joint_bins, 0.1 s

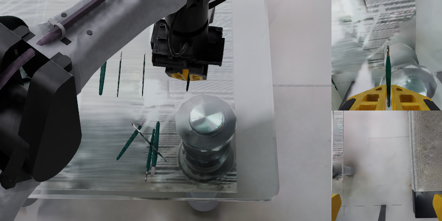R joints -13 77 98 -83 -6 -10, 279 -357 306, 49 0 -87, -2 -100 -1, 94. L joints -37 144 133 -79 1 -30, 386 16 39, -1 -1 -100, -12 -99 1, 3. Camera -5 1 696, 44 7 -89, 3 -100 -6

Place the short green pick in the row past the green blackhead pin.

128 128 128 128 128 128 255 128 127 122 131 128 129 1
